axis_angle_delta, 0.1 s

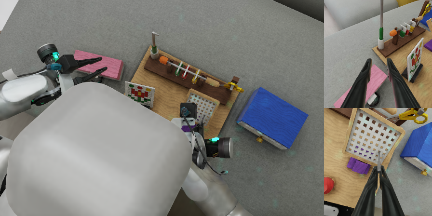R 246 -76 116, 60 3 -80, 44 -85 30, 3. L 251 185 141, 79 -51 -34, -54 -84 0, 23. Camera 114 -53 1007, 14 8 -99, 49 -87 0

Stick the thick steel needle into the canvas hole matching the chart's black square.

right position: 0.0 0.0 0.0; rotation: 0.95 0.20 0.26 0.1; gripper: 0.0
left position: 0.0 0.0 0.0; rotation: -0.20 0.96 -0.21 0.1; gripper: 2.3
